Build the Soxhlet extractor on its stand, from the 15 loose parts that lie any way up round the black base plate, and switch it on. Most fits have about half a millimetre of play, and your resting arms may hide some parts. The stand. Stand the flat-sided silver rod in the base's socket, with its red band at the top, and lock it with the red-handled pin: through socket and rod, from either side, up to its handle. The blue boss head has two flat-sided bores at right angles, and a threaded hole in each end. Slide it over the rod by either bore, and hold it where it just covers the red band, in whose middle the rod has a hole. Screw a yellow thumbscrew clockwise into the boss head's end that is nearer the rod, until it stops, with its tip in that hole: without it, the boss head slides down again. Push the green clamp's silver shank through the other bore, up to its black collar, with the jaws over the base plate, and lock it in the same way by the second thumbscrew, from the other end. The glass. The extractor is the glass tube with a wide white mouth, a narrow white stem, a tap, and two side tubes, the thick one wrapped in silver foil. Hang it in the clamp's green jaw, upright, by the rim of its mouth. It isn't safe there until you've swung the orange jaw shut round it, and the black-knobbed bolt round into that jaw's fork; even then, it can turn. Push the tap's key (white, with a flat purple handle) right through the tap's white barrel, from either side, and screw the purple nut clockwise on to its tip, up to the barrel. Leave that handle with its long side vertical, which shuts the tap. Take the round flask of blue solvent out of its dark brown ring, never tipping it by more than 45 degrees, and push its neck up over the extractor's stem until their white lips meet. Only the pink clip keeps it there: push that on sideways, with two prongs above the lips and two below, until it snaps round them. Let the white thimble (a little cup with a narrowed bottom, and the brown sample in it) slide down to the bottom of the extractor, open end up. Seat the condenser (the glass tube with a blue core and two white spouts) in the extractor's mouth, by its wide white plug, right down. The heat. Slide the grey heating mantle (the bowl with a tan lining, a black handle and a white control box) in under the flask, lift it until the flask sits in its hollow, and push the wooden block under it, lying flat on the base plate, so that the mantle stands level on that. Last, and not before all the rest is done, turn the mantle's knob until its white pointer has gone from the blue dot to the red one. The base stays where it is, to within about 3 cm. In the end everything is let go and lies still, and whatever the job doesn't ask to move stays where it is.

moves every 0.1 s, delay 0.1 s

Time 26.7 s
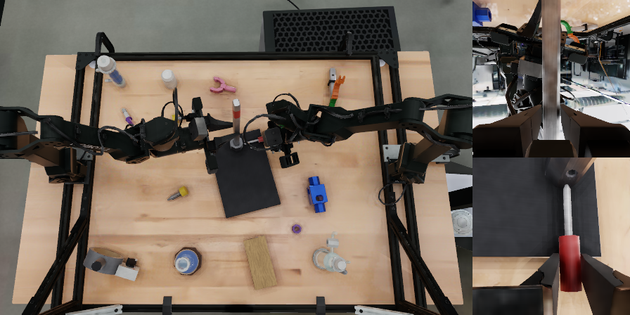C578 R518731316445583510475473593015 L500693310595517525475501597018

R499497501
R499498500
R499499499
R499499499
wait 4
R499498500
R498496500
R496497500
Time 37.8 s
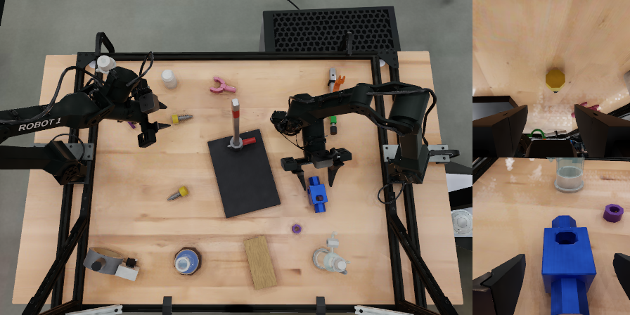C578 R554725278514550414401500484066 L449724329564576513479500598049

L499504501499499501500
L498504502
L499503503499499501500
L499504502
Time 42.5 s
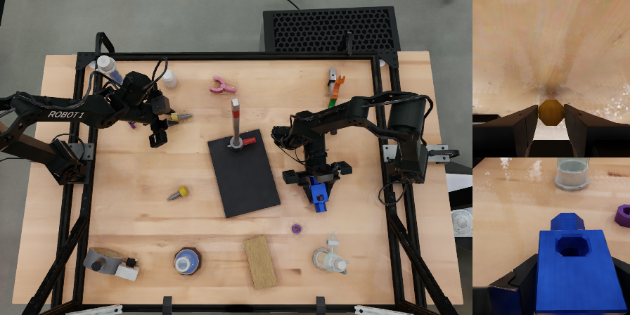C578 R556730270513550414401499484042 L453732331562577514477501597025

R496485503 L502486497496497495490
R495486503501502499490 L502487495495497495490
R495486503501503498490 L503488494495496495490
R495487504502503498490 L504487494494496494490
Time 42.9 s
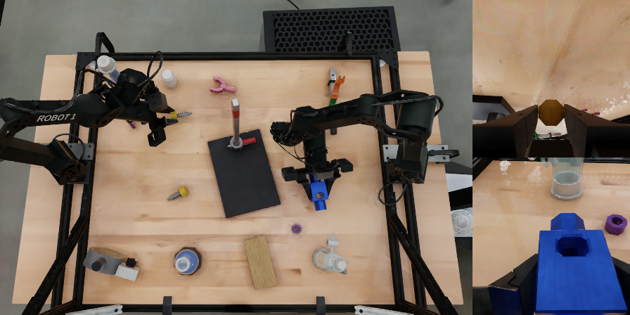C578 R554724271512551415401501486042 L454727329567574512473508596025

R494487504502503499490 L504488495493495494490
R494487504502503499490 L504487495492495493490
R494487504501504498490 L504488494491495492490
R494487505501504498490 L505488494491495492490
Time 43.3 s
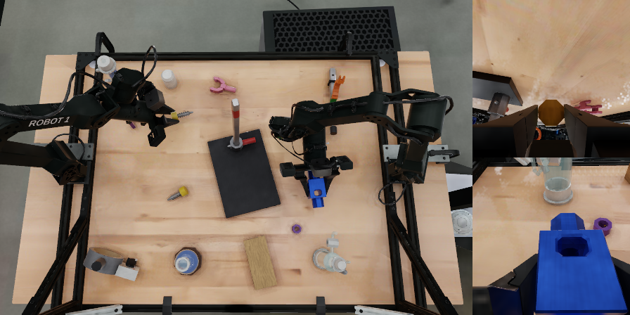C578 R551719273509553416400503491042 L456722327573568510468521592025

R494488505502503499490 L505488494490494492490
R493487505502503499490 L505487494490494492490
R493487505502503499490 L505488494489494492490
R493488505502504499490 L505488494488494492490
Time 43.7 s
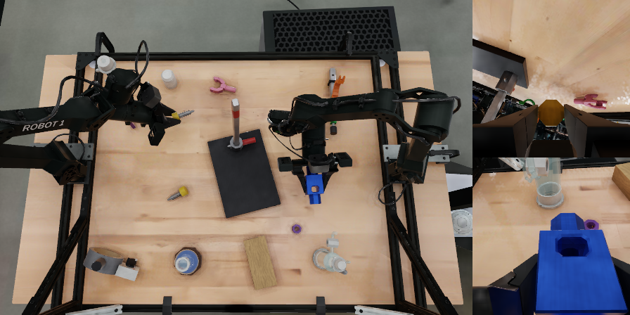C578 R549715275507555417400505495042 L458717325579560508464537586025

R493488505503504500490 L506487494486494492490
R493488505503504499490 L505487494486494492490
R493487505502504499490 L505487494485495492490
R493487505502504499490 L505488494484495492490
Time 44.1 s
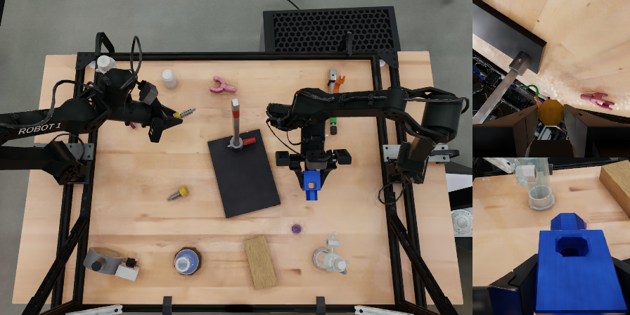C578 R546711277503558419400506500042 L460712323585553505462554575025

R493487505503504500490 L505487494483495492490
R493488505503504500490 L505487494483494492490
R493488505503504500490 L505488494482495492490
R493488506502504499490 L505488494482496492490
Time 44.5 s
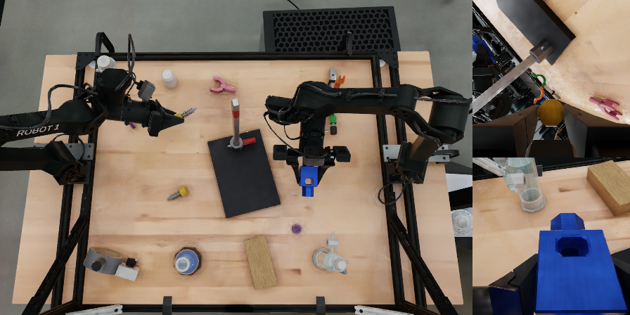C578 R543706279499561421400507506042 L463707321590544501464574557025

R492488506502504500490 L504486494482497493490
R493488505503504500490 L504488493482497493490
R493488505503505500490 L504488494482498494490
R492487505503505500490 L504487494483499494490
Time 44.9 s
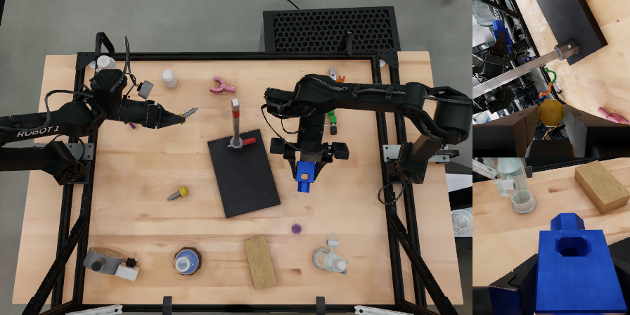C578 R540701282495565424401507513042 L465700318595532495471590532025

R493487505503505500490 L503487493483499495490
R493487505503505501490 L503486494484499495490
R493488505503504501490 L503487493486501495490
R492487506502505501490 L504486494487502495490
